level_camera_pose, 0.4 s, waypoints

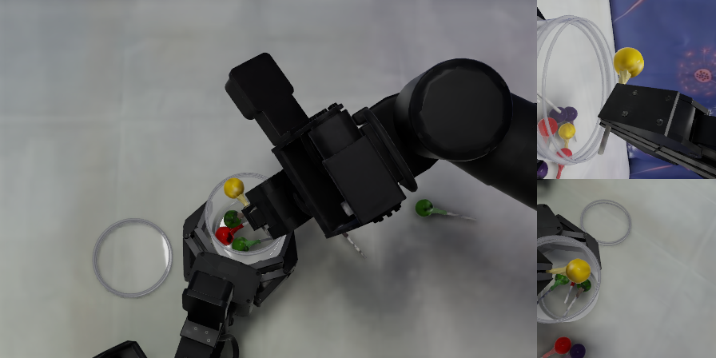R -12 722 179, -39 92 2, 75 31 59, 3. L -20 811 201, 32 18 93, 94 0 -33, 99. Camera 862, 0 96 29, 100 0 0
R497681295461592502575531559003 L495703300532518593594500467099

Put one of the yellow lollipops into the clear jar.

R496688295480598493580521556000 L495703300532518593594500467079
